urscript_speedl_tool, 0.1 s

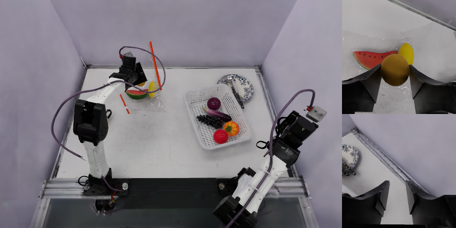R 492 698 361, 66 35 67, 71 0 -70, 34. L -180 794 699, 5 64 77, 93 -31 20, 56. Camera 944, -1 86 52, 100 1 0

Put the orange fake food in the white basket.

speedl(in_tool([0.000, 0.000, 0.000, 0.00, 0.00, 0.00]), a=5) # right
rq_move(152) # right
speedl(in_tool([-0.010, -0.003, 0.010, 0.00, 0.00, 0.00]), a=5) # left
rq_move(210) # left
